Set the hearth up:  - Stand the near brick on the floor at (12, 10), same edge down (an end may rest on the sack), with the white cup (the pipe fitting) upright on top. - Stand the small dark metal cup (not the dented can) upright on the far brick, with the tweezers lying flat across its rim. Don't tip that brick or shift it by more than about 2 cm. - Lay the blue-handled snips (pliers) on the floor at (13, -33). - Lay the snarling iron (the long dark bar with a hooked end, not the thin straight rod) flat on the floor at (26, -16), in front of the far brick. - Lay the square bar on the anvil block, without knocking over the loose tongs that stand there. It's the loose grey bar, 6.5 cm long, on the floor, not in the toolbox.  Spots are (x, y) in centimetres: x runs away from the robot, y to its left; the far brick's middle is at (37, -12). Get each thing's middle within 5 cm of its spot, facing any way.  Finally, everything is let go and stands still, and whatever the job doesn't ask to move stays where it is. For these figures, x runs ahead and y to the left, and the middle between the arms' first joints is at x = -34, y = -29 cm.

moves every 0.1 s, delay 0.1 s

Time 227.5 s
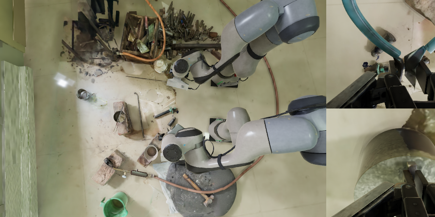C584 R531763335506597523403500525009e615621340 L514731233502599516400504492028e623623239

hold
hold
R502499501
R502498501
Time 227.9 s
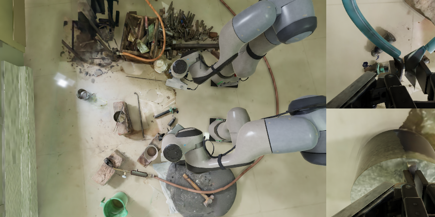C584 R531763335506597523403500525009e613621340 L514731233502599516400503492028e623623239

R502498501
R502498501
R502498501
R502498501
R502498501
R502498501500500500521
R502498500500500500521
R501498500500500500521
R501498500500500501511
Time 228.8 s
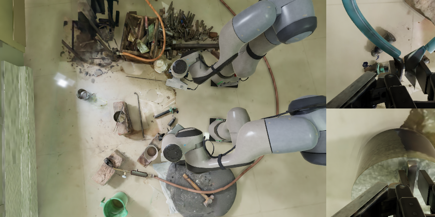C584 R531763336507597524403501525019e613621340 L514731233502599516400503492028e623623239

R500498500
R500498500
R500498500
hold
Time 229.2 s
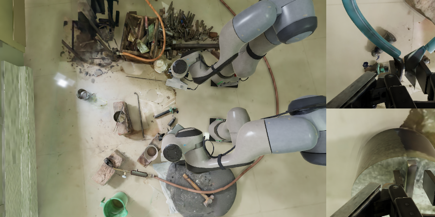C584 R531763336507597524403500525030e613621340 L514732233502599516400504492028e623623239

hold
R502501500
R503501500
R502501500
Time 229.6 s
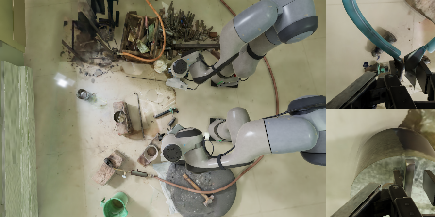C584 R530762336506597524403500525030e614621340 L514732233503599516400504492028e623623239

hold
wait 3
R499489496
R498477493
R494463491
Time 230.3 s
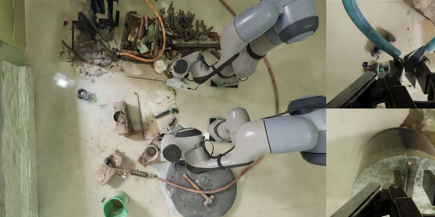C584 R531762336506597524403500525030e615621340 L513732233502599516400504492028e623623239

R490452487
R473448485497494499500
R458449484495488498500
R440452486493483497500
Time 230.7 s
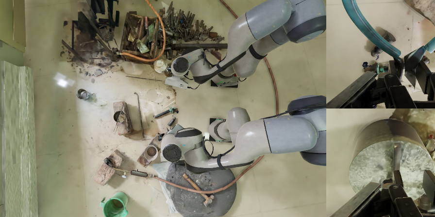C584 R528751336504596527403497525030e622621341 L513732233502599516400504492028e623623239

R428455488492481496500
R421457496492479495500 L498506511500502500490
R418460504492477494500 L496511522501504500490
R422463520493476492500 L491522543502509501490
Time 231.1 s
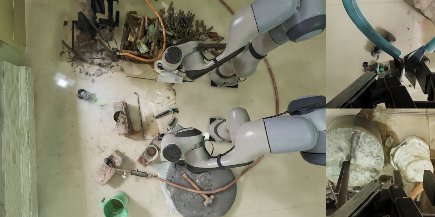C584 R509731336495597523400494505030e621621341 L513732234503599516400504493028e622623239

R427465533493475492500 L487531560503512502490
R439468549493475492500 L486540574504515502490
R449470561493476493500 L486545581504517501490
R458472568493476493500 L485547583505517501490
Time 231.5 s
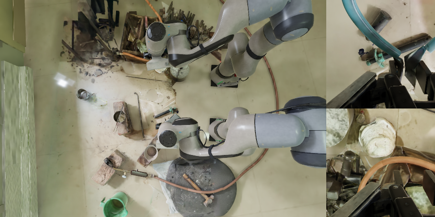C584 R492717349494598517402497480030e612621342 L509739251502598519400501505028e615622238

R463473570493477494500 L484547583505518501490
R466477561494479495500 L482546582505518502490
R467481552494481495500 L480545582505518502490
R470490535495485495500 L479545583505517502490
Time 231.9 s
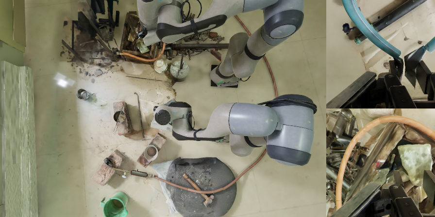C584 R486707369493599513407498462030e608621345 L507751273504598522402499521028e601621240

R473496523496489495500 L479544584506517501490
R476504509497492496500 L480542579506516501490
R480508501497495497500 L481539573505515501490
R483510496496496497500 L485535555504511501490
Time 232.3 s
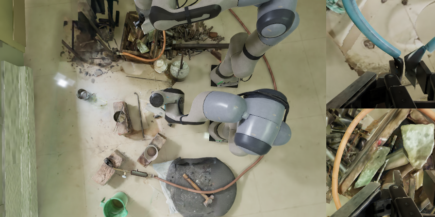C584 R483701381494599511412500453030e603622346 L502763297506597525408496538028e581625246

R485510495496497497500 L488531540503508501490
R486509496496497497500 L493529523502505501490
R485509496497497498500 L496527512501503501490
R486509498498497498500 L499526506
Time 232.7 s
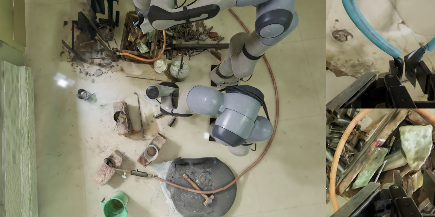C584 R481701380494599509413499451030e601622346 L498775312508596528412494547028e566633252

R489509500499498498500 L501526504
R494508500 L502523504
R497504501 L502521504
R501501500 L502513504
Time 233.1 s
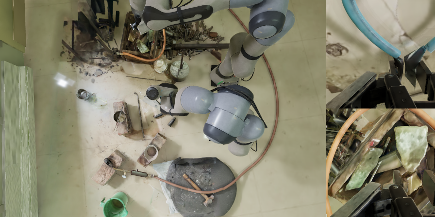C584 R478704380496600508414500450030e597623346 L498783312509596528412494548028e560637253

R503498499 L501506504
R504497499 L502501504
R504497498 L502497504
R504498498 L502497504
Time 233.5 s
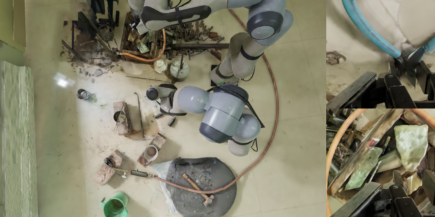C584 R477704380496600508414501450030e595623346 L497786312509596528412494548028e558639254

R504498498 L503497503
R504498498 L503497503
R504498498 L503498501
R503500498 L503498499
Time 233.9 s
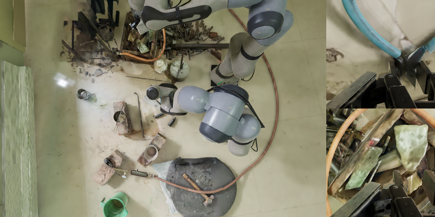C584 R478703380496600508414501450030e596623346 L497786314508596528413493548028e558639254

R503501498 L502498498
R502503498 L502499497
R502503499 L502499497
R500502499 L502499497
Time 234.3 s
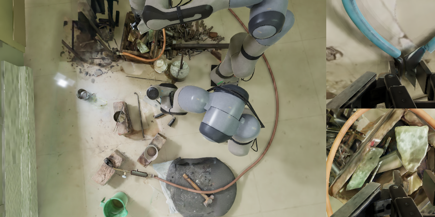C584 R478703380496600508414501450030e597623346 L498786314508595529413493548028e558639254

L502498498
L501498498
R498499500 L501497499
R498499500 L500498499
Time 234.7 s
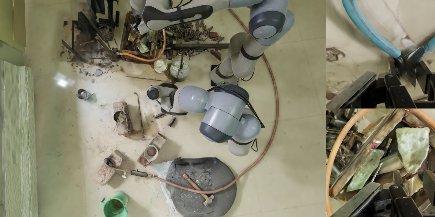C584 R479704380496600507414501450030e597623346 L498786314508596528413493548028e558639254

hold
hold
hold
hold
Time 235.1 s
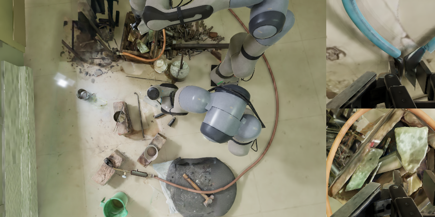C584 R478703380496600508414500449030e597623346 L498786313508596528413493548028e559638254

hold
L500500500500500499524
L500500500500500499524
L500500500500500499524
L500500500500500499515
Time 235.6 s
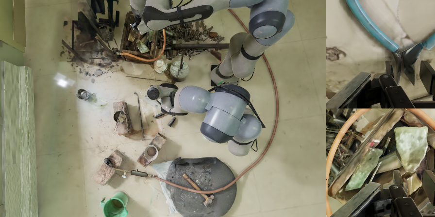C584 R478703380496600508414500449030e597623346 L498786313508596528413493548044e559638254

hold
hold
L500491498
L498481495
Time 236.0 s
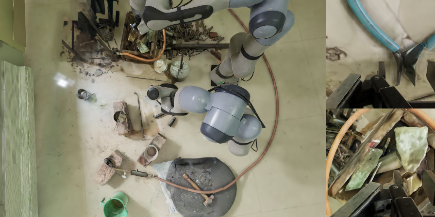C584 R478703380496600508414500449030e597623346 L498786313508596528413493548052e559638253

L496468492
L496459488
L496455485
L498454483
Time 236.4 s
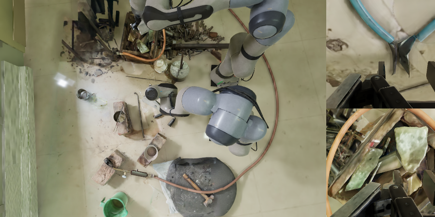C584 R478703380496600508414500449030e597623346 L497779312509595529413494548052e562635252

L499457482
L500460481
L501469483
L501477485
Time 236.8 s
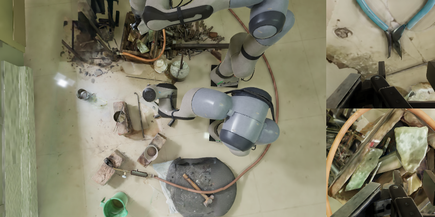C584 R478703380496600508414500449030e597623346 L495764309509595531413493548052e572629248

L502489489
L501497492
L501502493
L500504494
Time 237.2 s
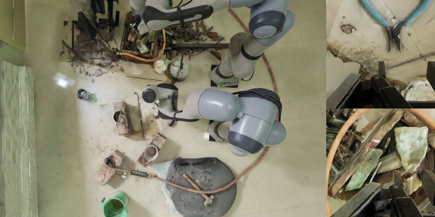C584 R478703380496600508414500449030e597623346 L496758307509595531413492548052e577627247

L500504494
L499503494
L499503495
L499502497
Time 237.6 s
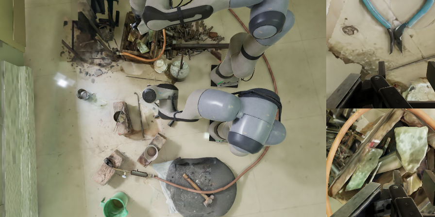C584 R478703380496600508414500450030e597623346 L496759306509595530413493548052e577627247

hold
hold
hold
hold
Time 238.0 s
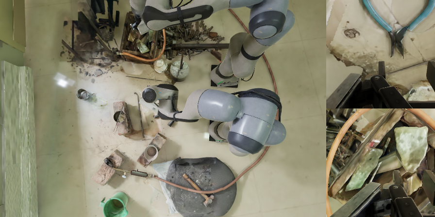C584 R478703380496600508414500450030e597623346 L496759305509596528412494548052e577627247

hold
hold
hold
hold
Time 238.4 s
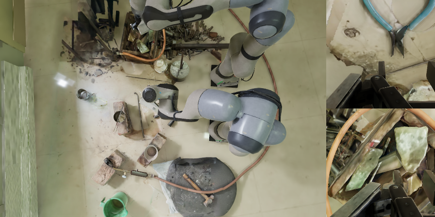C584 R478703380496600508414500450030e597623346 L496759305509596528413494548052e577627247

hold
hold
hold
hold
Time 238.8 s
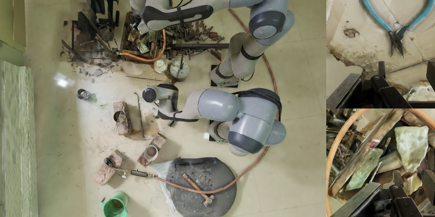C584 R478703380496600508414500450030e597623346 L496759305509596528413494548052e577627247

hold
hold
hold
hold
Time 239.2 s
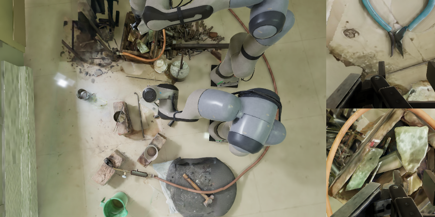C584 R478703380496600508414500450030e597623346 L496759305509596528412494548052e577627247

hold
hold
hold
hold
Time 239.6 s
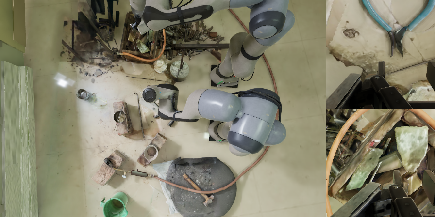C584 R478703380496600508414500450030e597623346 L496759305509596528413494548052e577627247

done
